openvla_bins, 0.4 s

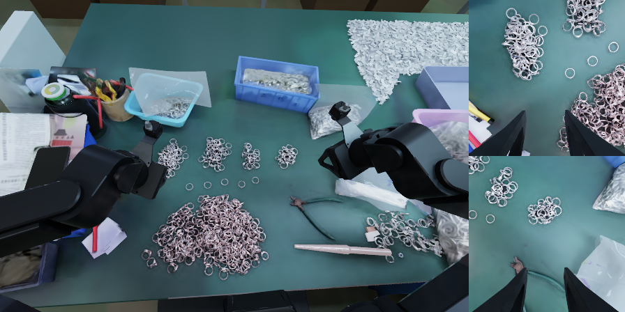R 219 5 499, -25 11 96, 86 -44 27, 38. L -180 49 489, 7 17 98, 93 34 -12, 40. Base. Camera 583, 6 -47 -88

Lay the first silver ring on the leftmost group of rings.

107 131 145 98 143 119 97 156 132 154 93 114 137 101 128 128 128
